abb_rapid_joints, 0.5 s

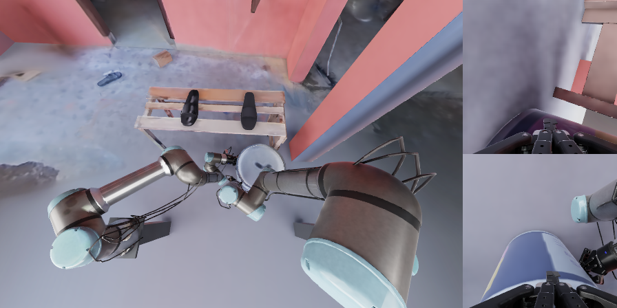R joints 146 -47 116 -160 -110 109, 267 -34 293, 30 -17 -94, 78 61 13, 1. L joints 42 20 49 -217 -123 94, 505 -89 44, 5 -89 -45, 30 -42 86, 0. Camera 104 4 1178, 38 1 -92, 1 -100 -1
T_ROB_R: MoveAbsJ [145.8,-46.9,116.0,-160.1,-110.0,108.7], vmax, fine, tool0;
T_ROB_R: g_MoveTo 0.5;
T_ROB_L: MoveAbsJ [41.6,20.3,49.4,-216.7,-123.5,93.9], vmax, fine, tool0;
T_ROB_L: g_MoveTo 0.0;

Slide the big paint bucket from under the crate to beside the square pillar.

T_ROB_R: MoveAbsJ [145.0,-46.9,116.1,-160.1,-110.0,108.7], vmax, fine, tool0;
T_ROB_R: g_MoveTo 0.0;
T_ROB_L: MoveAbsJ [41.5,20.1,49.5,-216.5,-123.7,94.1], vmax, fine, tool0;
T_ROB_L: g_MoveTo 0.1;
